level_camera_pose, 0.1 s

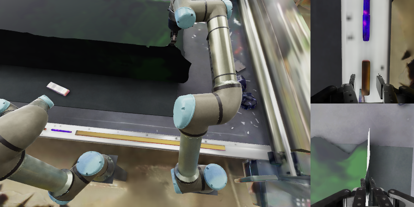R 114 665 739, 0 100 6, -8 6 -99, 9. L -736 1035 357, 0 100 0, -10 0 -100, 39. Camera 1070, 2 89 46, 100 -2 0
R529666435500600506492506401009 L316759339500600500490500400039

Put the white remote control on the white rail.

R529666435500600506492506401000 L317750347500600500486500401051
